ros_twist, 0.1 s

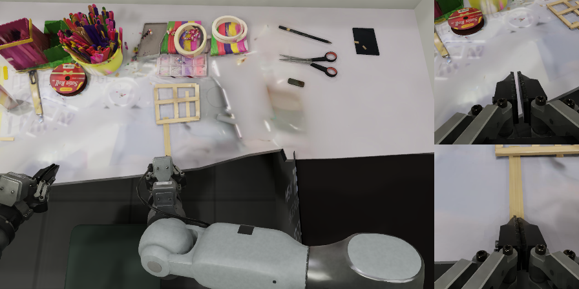R 557 80 10, 72 6 -69, 9 -100 0, 4. L 505 311 121, 76 -20 -62, -26 -97 0, 3. Camera 322 -13 854, 31 -4 -95, -1 -100 4

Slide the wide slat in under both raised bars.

right_twist: {linear: {x: 0.077, y: 0.005, z: 0.001}, angular: {x: 0.00, y: 0.00, z: 0.00}}
right_gripper: {position: 0.004}
left_twist: {linear: {x: 0.000, y: 0.000, z: 0.000}, angular: {x: 0.00, y: 0.00, z: 0.00}}
left_gripper: {position: 0.003}
